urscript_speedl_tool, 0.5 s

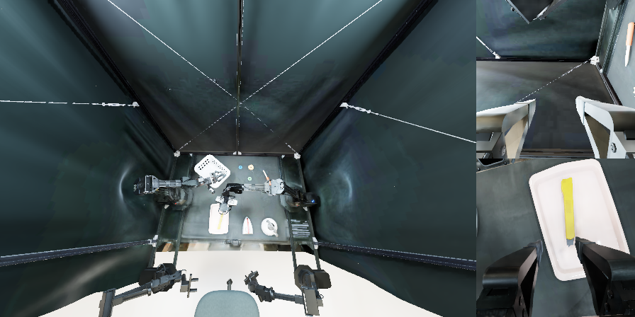R -77 1136 134, -14 80 -59, -97 0 23, 34. L -81 986 368, 95 -1 30, 1 100 0, 43. Camera 1259, 1 89 45, 100 -2 0

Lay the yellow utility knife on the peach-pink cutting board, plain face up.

halt
